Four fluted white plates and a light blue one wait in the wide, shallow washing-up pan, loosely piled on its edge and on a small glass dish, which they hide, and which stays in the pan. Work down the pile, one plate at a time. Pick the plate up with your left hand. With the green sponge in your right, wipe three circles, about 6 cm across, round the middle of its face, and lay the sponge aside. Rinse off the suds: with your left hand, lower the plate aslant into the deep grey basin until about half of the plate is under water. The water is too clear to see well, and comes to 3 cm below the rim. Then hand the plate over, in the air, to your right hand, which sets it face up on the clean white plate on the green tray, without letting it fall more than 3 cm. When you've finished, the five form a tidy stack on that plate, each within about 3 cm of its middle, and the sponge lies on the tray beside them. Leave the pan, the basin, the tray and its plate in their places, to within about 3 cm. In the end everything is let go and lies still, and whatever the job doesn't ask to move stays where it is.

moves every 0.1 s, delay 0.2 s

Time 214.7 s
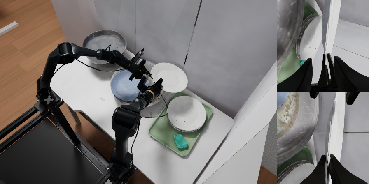C556 R529755430549547573540413529005 L512749443585544471548413509030

R513507481498506498496 L462486499517508508500
R517509474498509497496 L462487496520509510500
R521509469498511497496 L462488494521510510500
R523508466498512496496 L463489493522510511500
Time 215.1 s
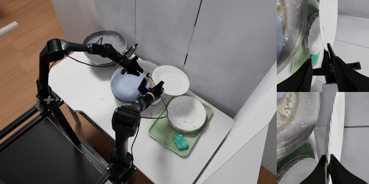C556 R531757426554547570540413528005 L500742444580552471552415492030

R524507464498513496496 L464490492522510511500
R524506464498513496496 L465490492522509511500
R523506463498513496496 L465490493522508511500
R522506464498513495496 L466489494522508510500
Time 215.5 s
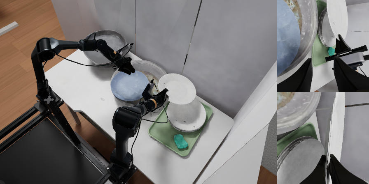C556 R538761416564548561541412526005 L488737441570567476558426466030

R521507464497513495496 L466488494522507510500
R519509468497512496496 L466487495523507510500
R516512472497510497496 L469487496521506509500
R510511480497506498496 L478490499516504506500
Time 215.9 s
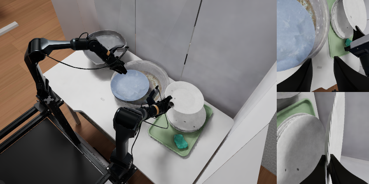C556 R545763405574545550540411521005 L477733438560579486560444443030

R506510487498504499496 L483489500514503504500
R504509491 L486490500512502503500
R503508493499502500496 L487489500511502503500
R502508494 L489490501510501502500
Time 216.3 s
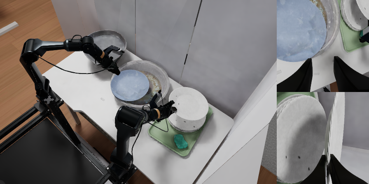C556 R548766399579544543539410521005 L469730436552585496559460430030

R501506496 L493491502508501501500
R500507496 L494491502507500501500
R500509497 L494491502507500501500
R500510498 L494491502507500500500
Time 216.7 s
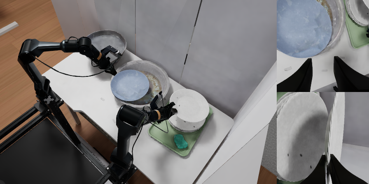C556 R549768397580544541540410520005 L464729435548588503558470424030

R499510498 L494491502507500500500
R499507498 L496492503505500499500
R499505498 L498494503504499499500
R499503499 L501495504
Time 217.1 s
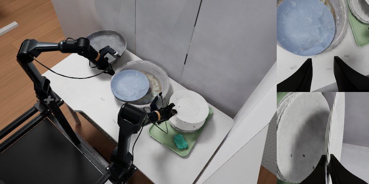C556 R549770397580545541540410520005 L462727434547588507557476422030

R499502498 L501495504
R499502498 L502496504
R499502499 L502495503
R500502499 L502496503
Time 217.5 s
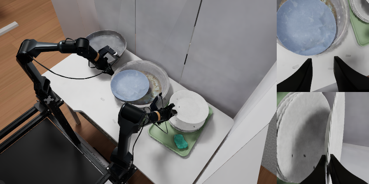C556 R549770397580544541540410520005 L462727434546588508557477421030

L502496502
L501498501
L501498500
hold
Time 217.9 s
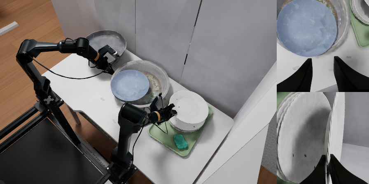C556 R549771397579545541540411521005 L462726435547588510558478422030

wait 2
R500505499500501501496 L500503501498499500494
R499511499 L500505501497497500494
R499514499500501502496 L499510502496493499500
R499514499 L497514503495491499500
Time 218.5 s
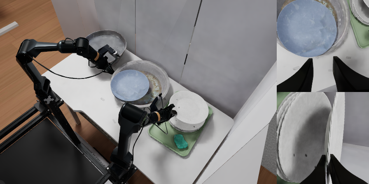C556 R549772397579545541540411521005 L462726435547588510558477422026

R499512500 L496519504493488500500
R499511500 L495521506493487500500
R500506500 L495522506492486500500
R500502500 L495523506492486500500
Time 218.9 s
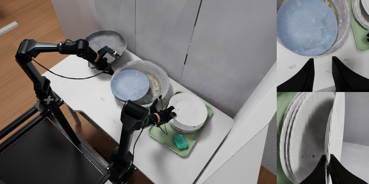C556 R549777396579547540542411521005 L461729435547588510565473429025

R500500500500499500518 L495523506492485499500
R500500500500500500518 L494523506492485499500
R500501500500500500512 L494523506492485499500
R499502500 L494523507493486500500
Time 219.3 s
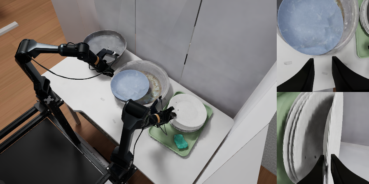C556 R549777396579546541541411521015 L460736437546588510575467443025

R492502496 L494523507493486500500
R486503493 L494523507493485500500
R479498488500500501540 L494524507493485500500
R476492487500500501540 L493524507493485500500
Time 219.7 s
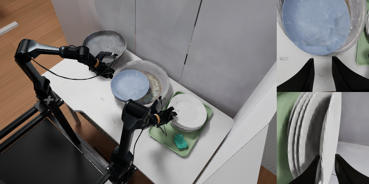C556 R548778396579546541541411521021 L458742438546588510583462458025

R483493482499500507540 L493525507493486500500
R491497478497500512523 L493526507493486500500
R499506476494499518510 L493526507493485500500
R504512476492497521500 L493527507492485500500
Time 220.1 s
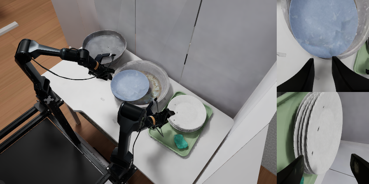C556 R542775391578548541543412520072 L456748440545589511587458475025

R506513478492496522500 L493528507492485500500
R508511482492496521500 L493529507492486501500
R509507484492496521500 L494531506492485501500
R509506483491496521500 L494531506492485501500
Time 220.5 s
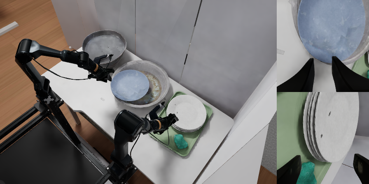C556 R545778383566566537561425524078 L455755442545588511589455492025

R508504482490497521500 L494533505492485501500
R507502481490498521500 L495534506493486501500
R506500480489499522500 L497535507494489501500
R506501479487500522500 L499534507495491501500
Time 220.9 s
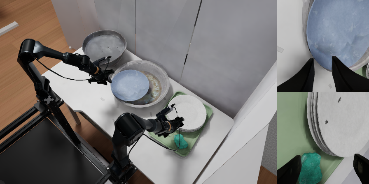C556 R549779377549581532576442531078 L454763443544589511588455511025

R504503479486501523500 L501530506497494502500
R502505479485501523500 L502527504498497502500
R501506480485502523500 L500519503
R500506480484502522500 L497513503
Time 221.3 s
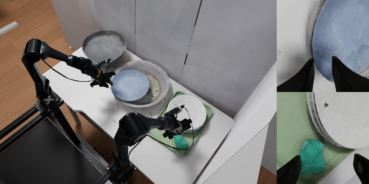C556 R553778371530593522586464535078 L455771444544589511587455521025

R499512482485502520500 L495510502
R498515484487502518500 L495509502
R497515487490501514500 L494509501
R495513492494501510500 L494509502500500503500
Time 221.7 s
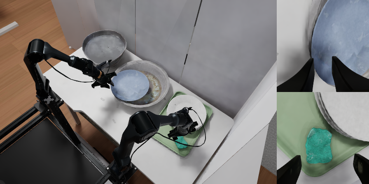C556 R555780366511599507592488537078 L456773445544589511586454522025

R495512495496500506500 L495507501
R495511496498500504500 L497505501
R496510497498499503500 L499502500
R495510498498499503500 L500501500
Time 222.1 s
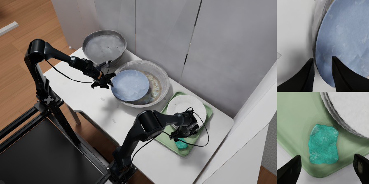C556 R555785364503600501593497536078 L455775445543590511587456522025

R495511498499499503500
R495510498
R494508498
R494505497499500503500
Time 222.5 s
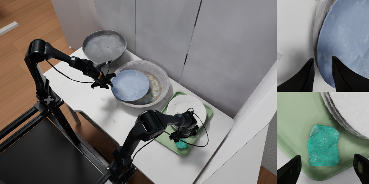C556 R556787364503600501593497536078 L455775445542590511587457522025

R494504497499500503500
R494503497499500503500
R494503497499499503500
R493503497499499503500
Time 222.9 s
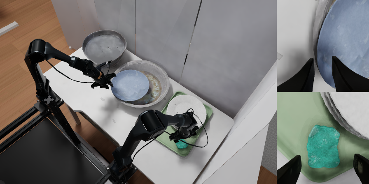C556 R556788364503600501593497536078 L455775445542590511587457522025

R494502498
R496502498
R497501499
R498500499
R498500500
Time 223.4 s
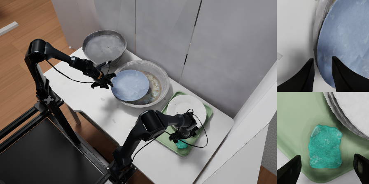C556 R555789364502600500593498536078 L455775445542590511587457522025

hold
hold
hold
hold
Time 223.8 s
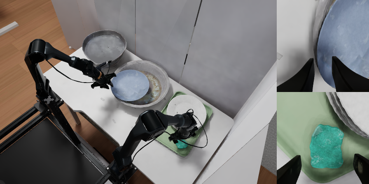C556 R555789363501600500593499537078 L455775445542590511587457522025

R499505501500501500500 L500502500500499503500
R499511501500502500500 L501505499499499505500
R499516502 L502508500499499506500
R501518502 L502509500499499505500
R503513503 L501506499499499503500
R503512503 L502505499
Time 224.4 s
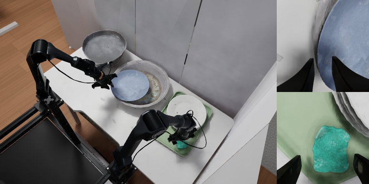C556 R553792363499600499593502536078 L455777446539592511589460522025

R503511503 L502505499
R503511503 L503505500
R503509503 L504504500
R503505503 L506504500
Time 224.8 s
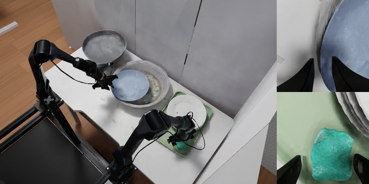C556 R553796363499600499593501536078 L455780446536593511590462522025

R502502502 L507504501
R502501502 L507505501
R502500502 L506503501
R502500503 L504501501
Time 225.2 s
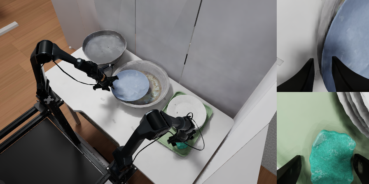C556 R553798363499600499593501536078 L456782446535593511590463522025

R502500503 L504498501
R502500502500501499463 L503497501500499499476
R501500501500501499462 L503498501500499499476
R501500501500500500476 L502498501500499499485
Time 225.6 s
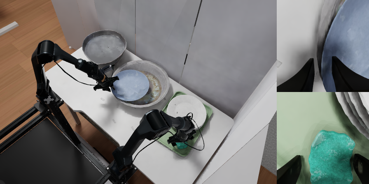C556 R554798363500600499594501535071 L457783446536593511590463522021

R501500501500500500484 L502498501500500499485
R500500501500500500484 L502498500500500499485
R501500500500500500485 L502498500
R501499500 L502498500
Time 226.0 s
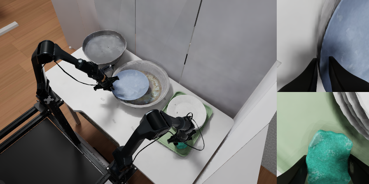C556 R554798363500600500594500534056 L457783446536593511590463523016

L502498500
L502498500
L502498500
L502498500
L502498500
L502499500
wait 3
L501499500500500500514
L501499500500500500506
hold
L497502500
L497502500
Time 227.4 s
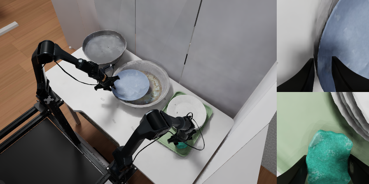C556 R554798363500600500594500534056 L458783446537592511589462523023

L497501500
L497501499
L496498499
L494494499
L494494499
L494498499
L493502499499499503479
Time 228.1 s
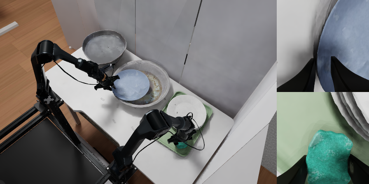C556 R554798363500600500594500534056 L458781446538592511589460522022

L493503499499499503479
L494503499500499502493
L494503499500499502495
L494503499500499502495
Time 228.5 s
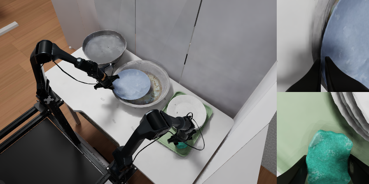C556 R554798363500600500594500534056 L458780446538592511589460522006

L495503499500500502495
L495503499
L496503499
L497503499
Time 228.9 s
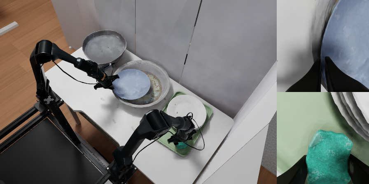C556 R554798363500600500594500534056 L458780446538592511589460523006

L498503499
L498502499
L498502499
L498502499
L498502499
L499502499
L499502499
L499502499
L499502499
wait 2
L497498499
L495495499
L493494498
L492493498
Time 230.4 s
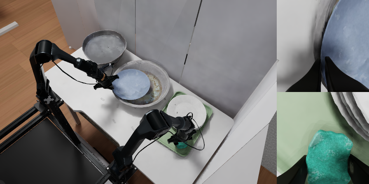C556 R554798363500600500594500534056 L457780446538592511589460522006

L494493499
L495495500
L495497500
L496497500
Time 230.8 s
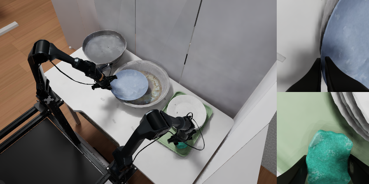C556 R554798363500600500594500534056 L454779445537592511590462522006

L499497500
L501497501
L501497501500500499518
L501497501500500499518
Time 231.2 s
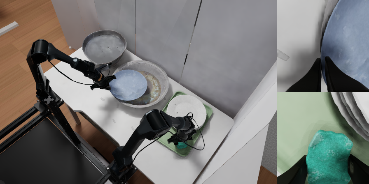C556 R554798363500600500594500534056 L453779444537592511590462522006

L502497501500500499513
L506495502
L506495502
L506495502
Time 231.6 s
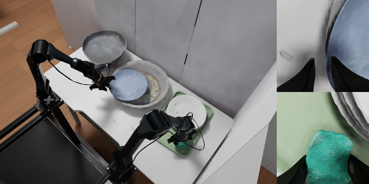C556 R554798363500600500594500534056 L451780444534593511591464522023

L505495502
L505495502
L505496501
L504497501
L502498500
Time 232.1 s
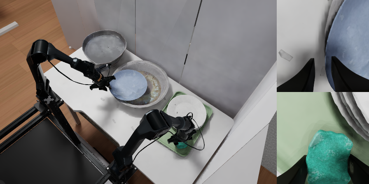C556 R554798363500600500594500534056 L452780444535593511591463522023

hold
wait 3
L503502501
L504504501
L504504501
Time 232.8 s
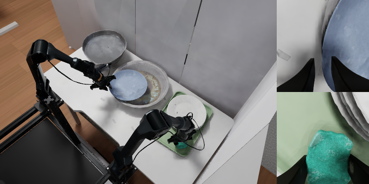C556 R554798363500600500594500534056 L452779444536593511590462522023

L504507501
L504509502
L503509502
L502507501
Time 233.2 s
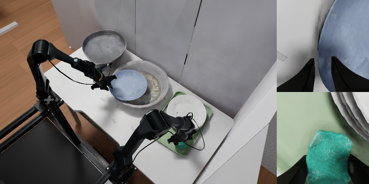C556 R554798363500600500594500534056 L454779444537592511590461522023

L500505501
L500504501500499501477
L499504501500499501477
L499504501500500501491
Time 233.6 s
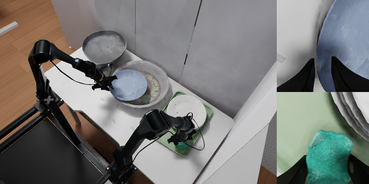C556 R554798363500600500594500534056 L455780445537592511590461522010

L498505500500500502493
L498504500500500502493
L497504500500500502493
L496505500
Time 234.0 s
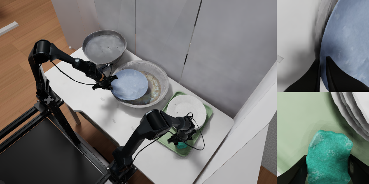C556 R554798363500600500594500534056 L456780445538592511589460522008

L496505500
L496504500
L496504500
L496504500
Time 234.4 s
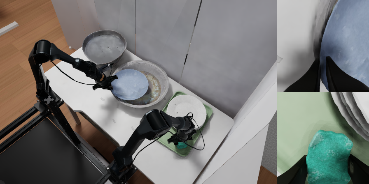C556 R554798363500600500594500534056 L456780445538592511589460522008

L497503500
L497503500
L497502500
L497502500
R500494500 L497493500
R500486500 L497483500
R499476500 L497466500
R499466500 L498449500
R496459500 L500433499
